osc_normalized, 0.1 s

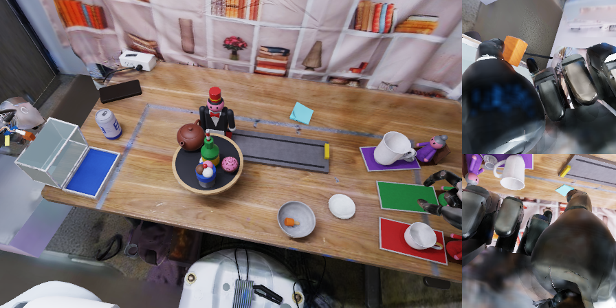R 391 -372 270, 43 64 -63, -90 35 -26, 35, tips 42 -145 239, 43 -189 238, 36 -145 142, 59 -145 137, 72 -151 118. L 455 731 178, 7 61 -79, 100 -10 1, 39, tips -46 149 225, -45 200 223, -21 160 127, 2 159 126, 18 171 111. Camera 30 28 884, 54 9 -84, 16 -99 0

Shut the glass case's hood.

[0.000, 0.000, 0.000, 0.000, 0.000, 0.000, 0.24, 0.000, 0.000, 0.000, 0.000, 0.000, 0.000, 0.000, 0.000, 0.000, 0.000, 0.000, 0.000, 0.000, 0.000, 0.000, 0.002, 0.007, -0.011, -0.005, 0.002, 0.002, 0.15, 0.000, 0.000, 0.000, 0.000, 0.000, 0.000, 0.000, 0.000, 0.000, 0.000, 0.000, 0.000, 0.000, 0.000, 0.000]
